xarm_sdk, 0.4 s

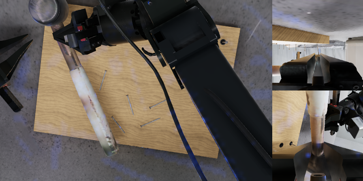R 432 141 100, -12 89 -44, -19 42 89, 20. L 422 219 53, 56 -74 -37, 79 61 -2, 9. Camera 428 4 708, -14 5 -99, -2 -100 -5
right.set_servo_cartesian([432.0, 141.3, 99.8, 116.4, 6.8, -169.2])
right.set_gripper_position(204)
left.set_servo_cartesian([421.8, 218.8, 53.2, -177.3, 68.2, 130.1])
left.set_gripper_position(97)

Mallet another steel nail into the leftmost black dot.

right.set_servo_cartesian([428.6, 137.9, 86.5, 118.0, 5.3, -169.2])
right.set_gripper_position(0)
left.set_servo_cartesian([421.0, 216.7, 56.9, -177.7, 68.7, 128.9])
left.set_gripper_position(89)
